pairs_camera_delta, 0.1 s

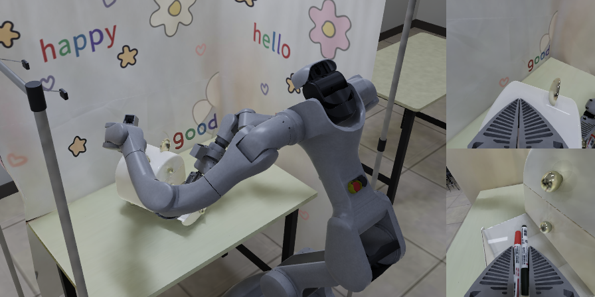R -145 188 1945, -55 84 -4, -58 -34 74, 28. L -310 -2 1916, 9 12 99, 99 7 -10, 0. Camera 1332, 0 -83 -56

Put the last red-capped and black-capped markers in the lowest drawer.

R: position x=-1 y=+5 z=+0 rotation rx=-0.4 ry=-1.4 rz=-0.5 grip=-28 | L: position x=+0 y=+0 z=+0 rotation rx=+0.0 ry=+0.0 rz=+0.0
